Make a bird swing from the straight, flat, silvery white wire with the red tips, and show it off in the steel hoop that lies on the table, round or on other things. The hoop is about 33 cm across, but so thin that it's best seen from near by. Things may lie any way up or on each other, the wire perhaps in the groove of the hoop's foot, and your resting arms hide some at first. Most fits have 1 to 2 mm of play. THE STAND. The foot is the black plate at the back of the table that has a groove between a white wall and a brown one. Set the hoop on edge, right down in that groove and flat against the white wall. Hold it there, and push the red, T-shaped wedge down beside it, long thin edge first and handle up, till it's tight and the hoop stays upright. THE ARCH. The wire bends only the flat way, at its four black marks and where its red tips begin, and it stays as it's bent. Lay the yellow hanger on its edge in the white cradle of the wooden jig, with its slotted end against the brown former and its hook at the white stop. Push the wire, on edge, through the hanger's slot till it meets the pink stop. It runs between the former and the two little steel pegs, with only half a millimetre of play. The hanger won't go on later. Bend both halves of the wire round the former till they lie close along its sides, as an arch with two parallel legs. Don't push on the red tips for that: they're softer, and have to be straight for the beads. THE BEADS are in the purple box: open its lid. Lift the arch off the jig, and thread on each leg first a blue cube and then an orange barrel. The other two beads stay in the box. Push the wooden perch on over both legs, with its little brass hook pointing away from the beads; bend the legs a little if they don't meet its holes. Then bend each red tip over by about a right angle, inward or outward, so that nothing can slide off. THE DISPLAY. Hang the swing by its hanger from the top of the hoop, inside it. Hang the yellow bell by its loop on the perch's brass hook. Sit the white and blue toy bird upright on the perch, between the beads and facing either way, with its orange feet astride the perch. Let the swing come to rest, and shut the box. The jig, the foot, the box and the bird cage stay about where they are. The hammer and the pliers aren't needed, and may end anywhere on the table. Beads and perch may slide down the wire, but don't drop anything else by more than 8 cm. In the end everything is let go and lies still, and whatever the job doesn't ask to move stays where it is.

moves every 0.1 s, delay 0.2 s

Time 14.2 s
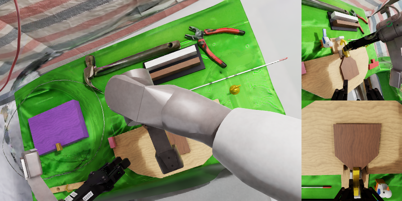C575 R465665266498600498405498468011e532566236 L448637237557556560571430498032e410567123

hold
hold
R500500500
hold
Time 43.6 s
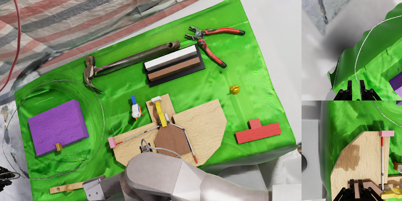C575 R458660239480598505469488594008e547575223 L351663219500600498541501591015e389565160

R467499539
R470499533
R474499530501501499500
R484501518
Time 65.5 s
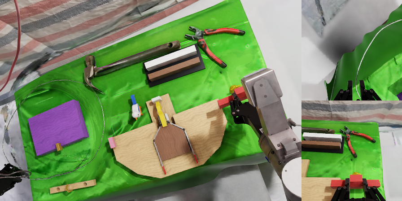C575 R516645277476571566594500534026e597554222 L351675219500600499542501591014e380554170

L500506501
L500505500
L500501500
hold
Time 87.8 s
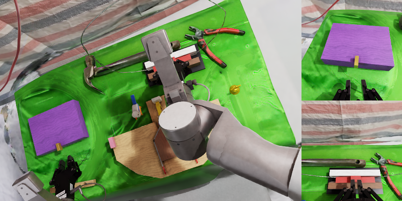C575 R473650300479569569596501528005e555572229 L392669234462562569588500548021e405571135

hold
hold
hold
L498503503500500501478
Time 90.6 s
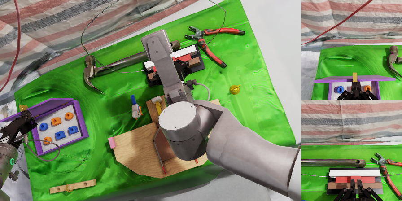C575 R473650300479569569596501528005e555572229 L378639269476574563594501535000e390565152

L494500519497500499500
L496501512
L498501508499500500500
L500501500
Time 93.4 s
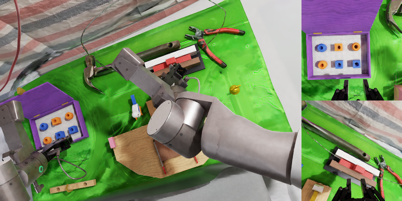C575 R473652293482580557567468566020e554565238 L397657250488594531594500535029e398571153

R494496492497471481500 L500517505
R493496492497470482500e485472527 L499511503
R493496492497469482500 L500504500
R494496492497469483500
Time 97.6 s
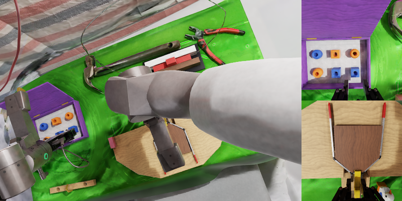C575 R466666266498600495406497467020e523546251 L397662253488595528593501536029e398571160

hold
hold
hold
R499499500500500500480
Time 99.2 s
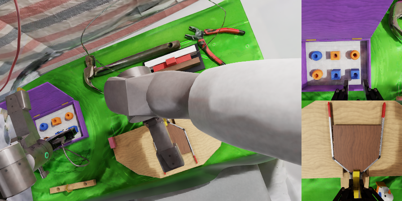C575 R465666266498600495406497467011e523546251 L396664254489595529594500535029e399571162

L498514504
L499510502
L500505501
L501503500
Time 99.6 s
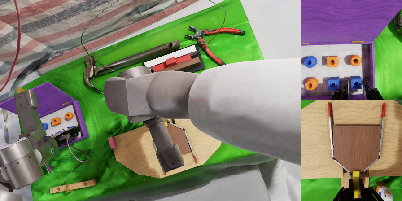C575 R465666266498600495406497467011e523546251 L395671256489595529594500535029e400572166

hold
hold
hold
L501501500500500500470
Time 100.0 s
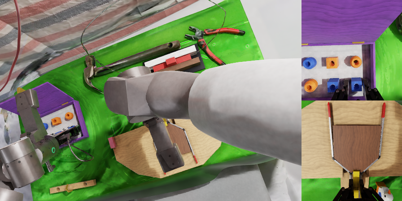C575 R465666266498600495406497467011e523546251 L395671256489595528594500535029e400572166

L501500500500500500470
L500500500500500500482
L500500500500500500482
L500500500500500500482
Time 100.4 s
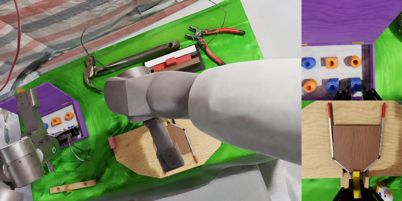C575 R465666266498600495406497467011e523545251 L395672256489595529594500535019e400572167

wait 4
R500498500
R500496500
R500489500
R500484500
R499475500
R499469500e520488512
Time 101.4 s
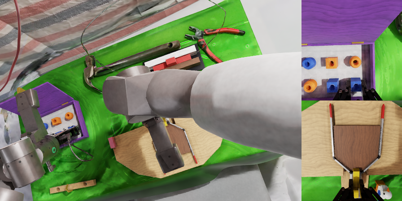C575 R466664266498600496406497467011e524544253 L395672256489595529594500535019e400572167

R498470503499503502490e520492510 L500496498
R496475501497507503490 L501492497
R495484502493514503490 L502481494
R494490502490520505490 L503472491500500499490
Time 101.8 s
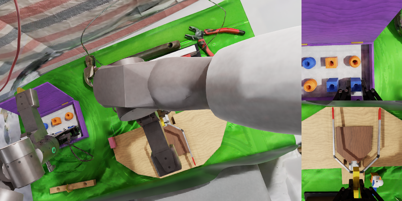C575 R466652265497600493404495471011e531540257 L396670256489595529594500535019e399572165

R495495504489523505490 L507463496504498489490
R497497502488523504490 L510459500507497481490
R495496502488523505490 L507457503509497477490
R496496503489523505490 L509459503509497476490
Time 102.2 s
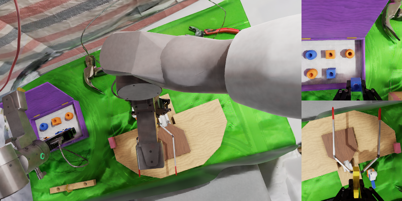C575 R462649265487597479401487502011e536541258 L400657254503594533592484536019e395569158

R496496502489523504490 L507460502508496476490
R496497501488523504490e516514493 L508460502508497476490
R496497501488523505490e517515492 L507460503508497476490
R496497501488524505490 L508460503508496475490
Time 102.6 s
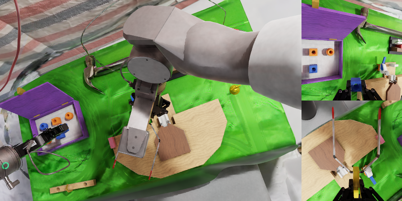C575 R460647265473592471408484536011e541544256 L405640256534582546578448535019e389564150

R496496501488523505490 L508462503508496475490e487486490
R494495500488522505490 L508463502507496476490e488486492
R495496500488523505490 L505476500504498483490
R495496500488523505490 L506485500503499489490
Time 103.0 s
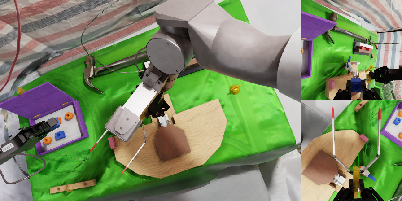C575 R458645266458585467423487563011e547549254 L410625259555561557555422530019e386560146

R496497500488522505490 L508495503502499493490
R495496500488522505490 L511500504501499495490
R497497499491516504490 L514506505e498499505
R499499498495510502490 L514507506e498499506
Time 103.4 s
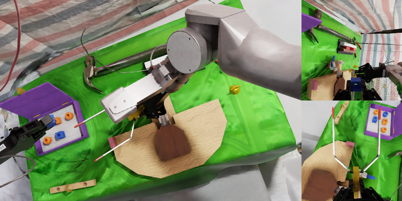C575 R455643267442576470449495586011e554552251 L413619260562549561542413527019e385559145

R500500499498505501490 L509506502
L503503501
L499501500
hold
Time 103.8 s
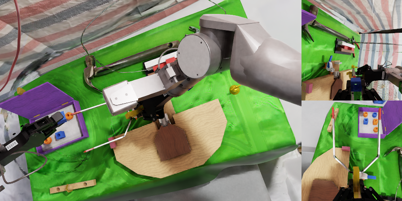C575 R455642266437573473460500592011e558554249 L417621261563548561541413527019e385560147

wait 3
L502502501499499501490
L505503502498499501490
L507501501498499500490
L507501502
L508502503
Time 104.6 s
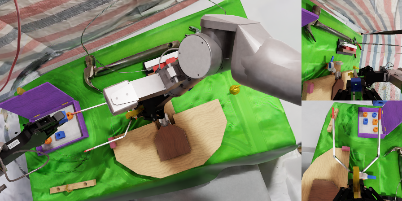C575 R455642266437572473460500592011e558555249 L418622262561550561541414530019e386561147

L507502502
L506503502e498498503
L506503502e498499503
L505503501
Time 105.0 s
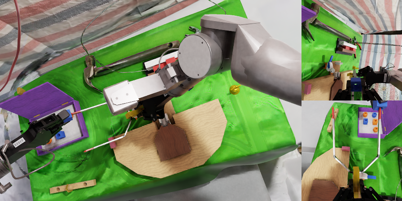C575 R455642266437572473460500592011e558555249 L420623263561550561541414530019e387561147

L505503502
L506504503
L506503503
L506503502
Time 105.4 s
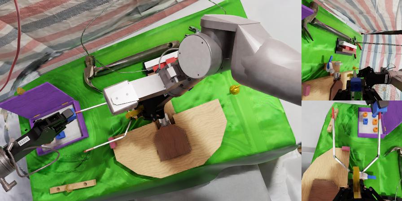C575 R455642266437572473460500592011e558555249 L422624263561550561541414530019e387561148

L506503503
L505503502
L505503502
L506504502
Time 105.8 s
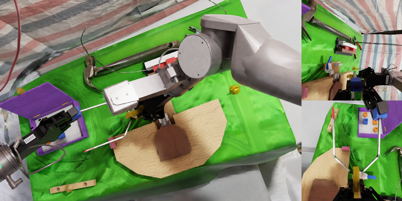C575 R455642266437572473460500592011e558555249 L424625264561550561541414530019e388563149

L506503502
L506503503
L506504503
L505503502
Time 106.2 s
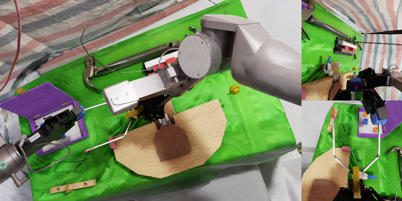C575 R455642266437572473460500592011e558555249 L426627265561550561541414530019e389564150

L503502501
hold
hold
hold
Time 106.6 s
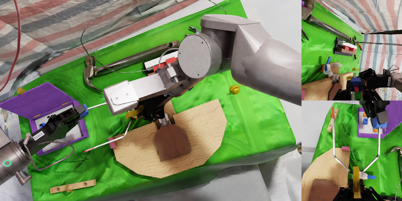C575 R455642266437572473460500592011e558555249 L427627266561550561541414530019e389564151

hold
L500500500499500500514
L500500500499500500513
L501499500500500500511
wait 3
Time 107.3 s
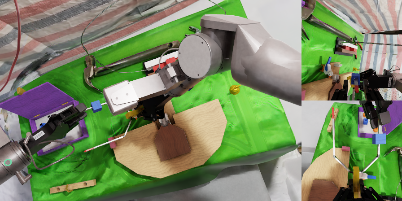C575 R455642266437572473460500592011e558555249 L427628266561551561541414530031e390565151

hold
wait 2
L497497498
L494495495
L486491488
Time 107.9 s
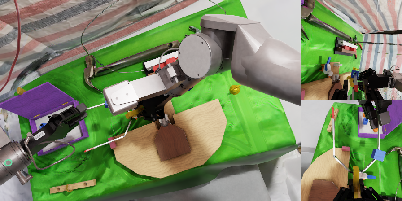C575 R455642266437572473460500592011e558555249 L427627266561551561541414530031e389564150

L481487482500500501500
L473493482497502511500
L469502484494503519500
L465512487492504526500
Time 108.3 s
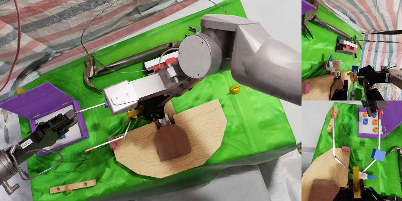C575 R455642266437572473460500592011e558555249 L420624260558556559546417532031e385560146

L462521488491505530500
L463529488490506532500
L463534488490506532500
L466541489490506530500
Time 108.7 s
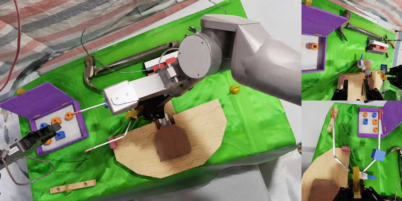C575 R455642266437572473460500592011e558555249 L406632254536580548573444538031e382556146

L467547489491505529500
L472550491492504524500
L478549493493503519500
L487537499496501511500e516516516
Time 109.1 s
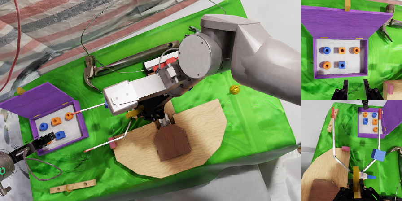C575 R455642266437572473460500592011e558555249 L389651249497595532593490537031e384560153

L497526503498500503500e513512512
L500512504
L499504502
hold
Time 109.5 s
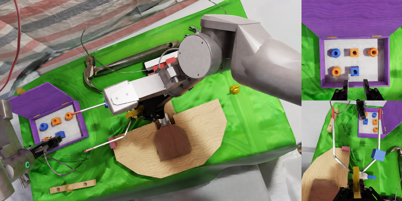C575 R455642266437572473460500592011e558555249 L386662248489595529593500536031e389564158

hold
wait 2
L499509503
L498518506
L498521505
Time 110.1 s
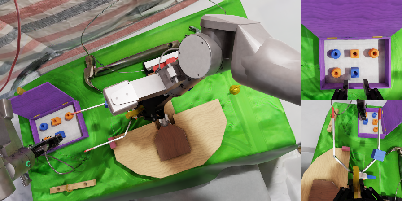C575 R455642266437572473460500592011e558555249 L386663249489595529593500536031e389565159

L498519505
L498514504
L498509503
L499504501
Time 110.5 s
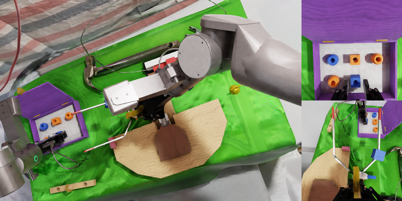C575 R455642266437572473460500592011e558555249 L385671251489595529593500536031e392567164

hold
hold
hold
L500500500500501500469
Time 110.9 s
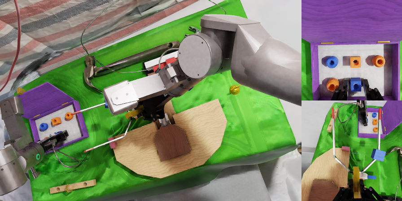C575 R455642266437572473460500592011e558555249 L385672252489595529593500536031e392567165

L500500500500501500469
L499500500500500500481
L498500500500500500481
L498500500500500500481
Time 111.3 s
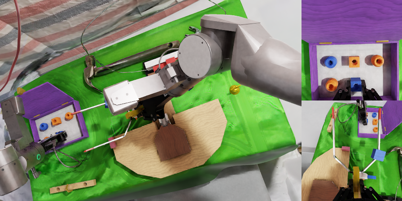C575 R455642266437572473460500592011e558555249 L385672252489595529594500535019e392567165

hold
hold
hold
hold
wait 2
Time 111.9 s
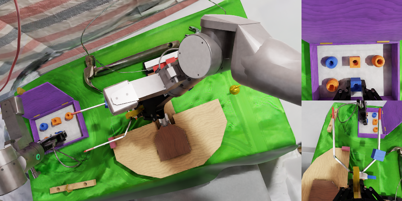C575 R455642266437572473460500592011e558555249 L385672252489595529594500535019e392567165

hold
L501495498
L501491497
L505478493500499498490
L508467490501499497490
L519458490507498488490
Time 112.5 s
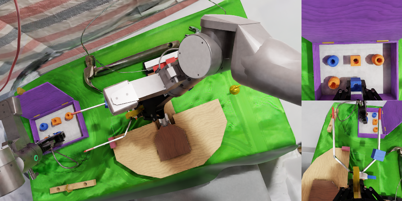C575 R455642266437572473460500592011e558555249 L385669251489595529593500536019e391566162

L530455488512496479490
L532454486513495475490
L533454485512495474490
L533454485510496473490e491477461
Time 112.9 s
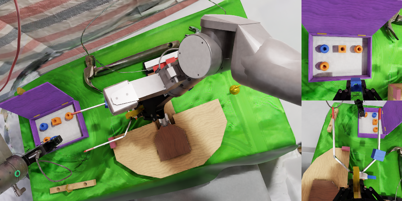C575 R455642266437572473460500592011e558555249 L394653248508591540589476538019e385560149

L533455484509497473490e495478466
L533455484508497472490
L533456484506497472490
L529463487504499476490
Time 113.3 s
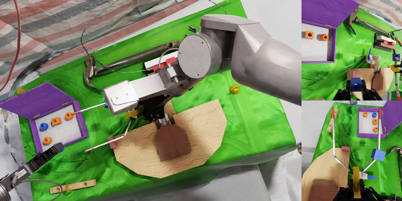C575 R455642266437572473460500592011e558555249 L409633243539574555569437536019e381550135

L525470489504500480490
L521484494502500487490
L518497498500500493490
L518504503500500497490
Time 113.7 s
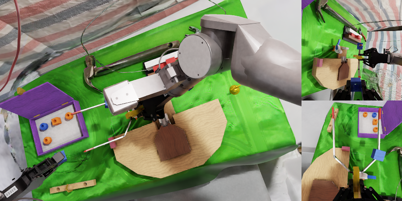C575 R455642266437572473460500592011e558555249 L420619240558553561545416531019e381545129

L518507506
L511505505
L504501502
hold
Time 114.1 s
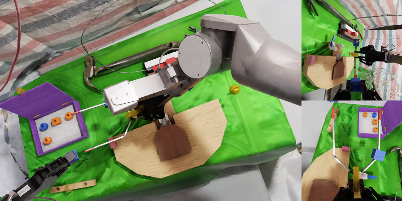C575 R455642266437572473460500592011e558555249 L427621241561551561541414531019e383548129

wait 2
L502502501
L504504502501500499490
L504504502
L505503502
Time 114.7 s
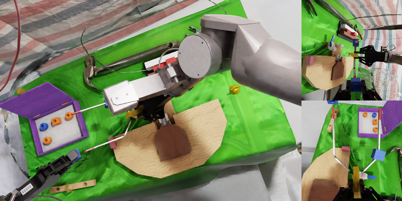C575 R455642266437572473460500592011e558555249 L428621241561550561541414530019e384550129

L506503503
L505503502
L505503502
L505503503
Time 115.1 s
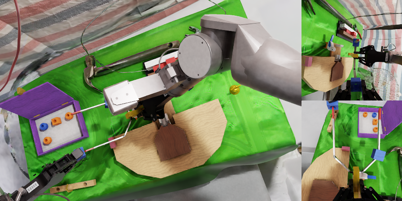C575 R455642266437572473460500592011e558555249 L429623242561550562540414530019e385552130

L505502502
L505502502
L506503503
L505503502
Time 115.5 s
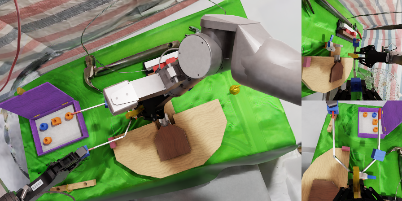C575 R455642266437572473460500592011e558555249 L431624243561550562540414530020e386553131

L505503502
L506503503
L506503502
L505503502
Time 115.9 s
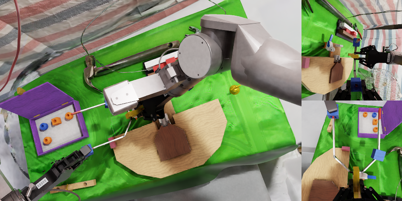C575 R455642266437572473460500592011e558555249 L433625244561550562540414530020e387555131

L505503502
L505502502
L505503503
L506504503
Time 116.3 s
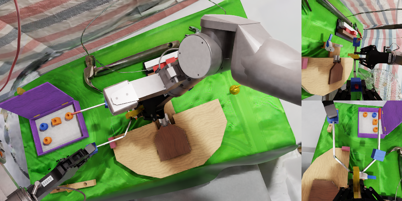C575 R455642266437572473460500592011e558555249 L435626245561550562540413530020e388557132

L505503502
L503501501
hold
hold
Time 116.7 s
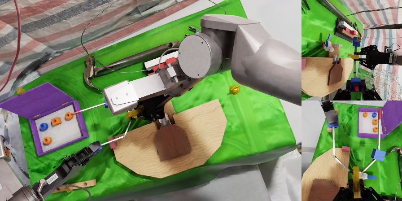C575 R455642266437572473460500592011e558555249 L436627245561550562540413530020e389558132

hold
L501500500500500500514
L500500500500500500513
L500500500500500500511
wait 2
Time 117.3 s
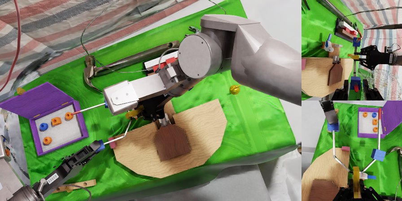C575 R455642266437572473460500592011e558555249 L436627245561550562540414530031e389558133

hold
hold
hold
hold
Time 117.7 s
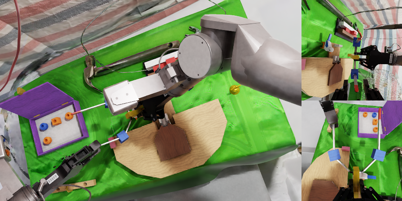C575 R455642266437572473460500592011e558555249 L436627245561550562540414530031e389558132

L498498497
L495496495
L486490489
L480486484499500501500
L469492488495503507500
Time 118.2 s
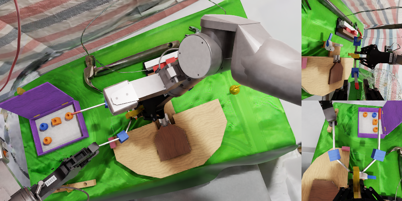C575 R455642266437572473460500592011e558555249 L434625243561549562540413530031e387555132

L462499495492505512500
L451508505491506518500
L444517509489508523500
L443523511489508525500
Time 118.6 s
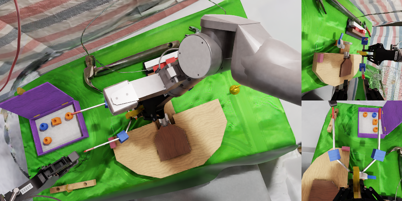C575 R455642266437572473460500592011e558555249 L420626239556565552555425536031e381549133

L445525513490507525500
L449529511491507525500
L451531511491507526500
L455535510492505525500
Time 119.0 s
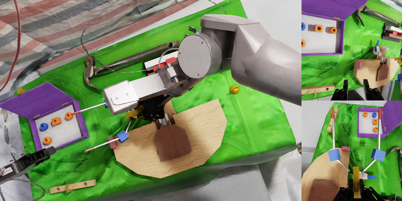C575 R455642266437572473460500592011e558555249 L396637241531589533581457539031e379551145

L458538510493505525500
L467539507494504521500e508511529
L474538507496502516500e509510528
L485530505498501509500
